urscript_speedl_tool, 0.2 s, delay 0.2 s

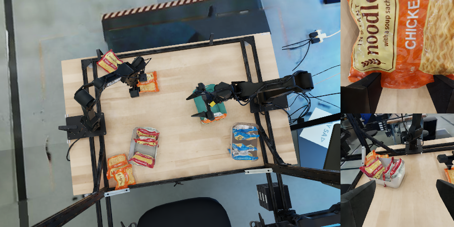R 99 1196 208, -88 37 -29, -24 18 95, 79. L -194 1432 377, 8 100 -1, 17 -2 -99, 49. Camera 1448, 0 99 15, 100 0 0

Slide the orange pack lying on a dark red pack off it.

speedl(in_tool([0.000, 0.000, 0.000, 0.00, 0.00, 0.00]), a=5) # right
rq_move(0) # right
speedl(in_tool([0.046, 0.001, 0.004, 0.01, 0.00, -0.02]), a=5) # left
rq_move(95) # left
